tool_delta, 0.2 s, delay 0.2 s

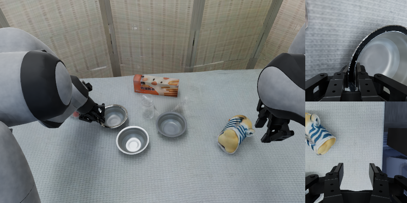R 296 488 327, -1 100 0, 3 0 -100, 40. L -242 761 574, 36 93 7, 91 -36 19, 7. Camera 794, -1 75 67, 100 1 0

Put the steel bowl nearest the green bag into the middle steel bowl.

R488480516503498486499 L489512479500500500494
